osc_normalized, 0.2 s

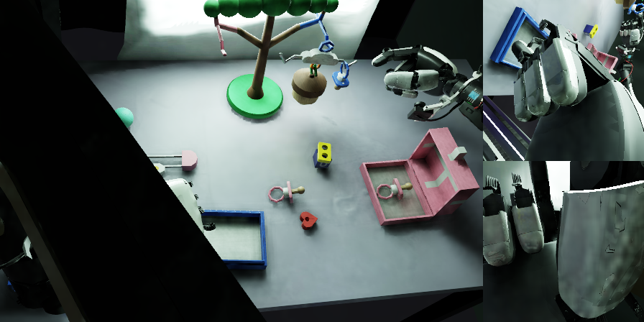R 589 -205 133, 5 99 9, -95 2 32, 53, tips 13 111 79, 13 32 85, 21 74 13, 40 72 5, 56 71 -7. L 259 257 98, 3 6 -100, 50 -87 -4, 57, tips 24 -110 81, 26 -28 83, 20 -73 15, 36 -72 4, 53 -71 -8. Camera -5 209 702, 54 -14 -83, -9 -99 11

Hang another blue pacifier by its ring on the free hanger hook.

[0.000, 0.000, 0.000, 0.000, 0.000, 0.000, -0.26, 0.000, 0.000, 0.000, 0.000, 0.000, 0.000, 0.000, 0.000, 0.000, 0.000, 0.000, 0.000, 0.000, 0.000, 0.000, -0.038, 0.068, -0.038, 0.079, 0.045, -0.207, -0.12, 0.000, 0.000, 0.000, 0.000, 0.000, 0.000, 0.000, 0.000, 0.000, 0.000, 0.000, 0.000, 0.000, 0.000, 0.000]
